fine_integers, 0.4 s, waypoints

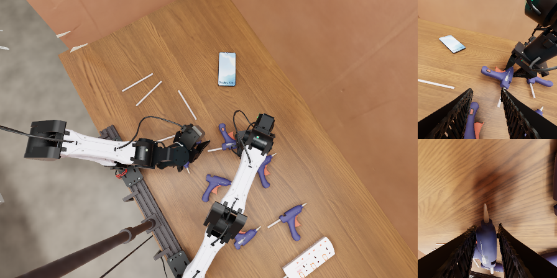R 425 69 44, -2 23 -97, -39 -90 -21, 30. L 301 150 131, 85 6 -52, 16 -97 16, 45. Camera 218 -18 999, 11 17 -98, 85 -52 1
42478,6889,4417,-28545,5748,975,3037,30137,15035,13109,26649,3394,15160,4454

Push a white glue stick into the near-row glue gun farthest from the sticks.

42798,6372,1678,-29094,6244,693,0,31242,18829,11705,27542,9176,16018,4354
